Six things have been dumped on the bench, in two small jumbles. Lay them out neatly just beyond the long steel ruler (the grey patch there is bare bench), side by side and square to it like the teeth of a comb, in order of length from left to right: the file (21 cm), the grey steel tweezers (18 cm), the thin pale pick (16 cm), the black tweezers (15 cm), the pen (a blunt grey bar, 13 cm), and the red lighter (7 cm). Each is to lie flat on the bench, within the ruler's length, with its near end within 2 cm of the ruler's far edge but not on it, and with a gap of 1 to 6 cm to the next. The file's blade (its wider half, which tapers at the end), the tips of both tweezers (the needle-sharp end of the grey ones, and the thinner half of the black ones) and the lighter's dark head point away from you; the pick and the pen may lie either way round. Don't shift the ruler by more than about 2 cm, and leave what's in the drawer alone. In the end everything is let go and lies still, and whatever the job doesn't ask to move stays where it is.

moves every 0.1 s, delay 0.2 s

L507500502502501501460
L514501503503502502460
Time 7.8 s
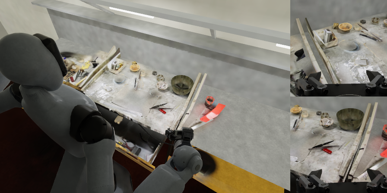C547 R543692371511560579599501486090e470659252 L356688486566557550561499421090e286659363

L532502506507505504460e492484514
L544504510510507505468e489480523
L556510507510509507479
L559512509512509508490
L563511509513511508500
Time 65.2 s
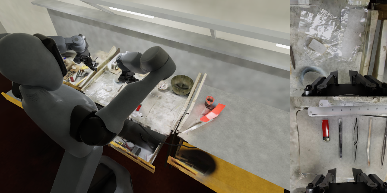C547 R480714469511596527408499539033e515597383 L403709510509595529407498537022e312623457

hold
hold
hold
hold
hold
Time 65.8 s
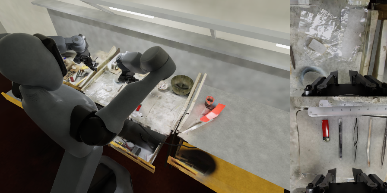C547 R480714469511596527408499539033e514597383 L403709510509595529407498537022e312623457

done
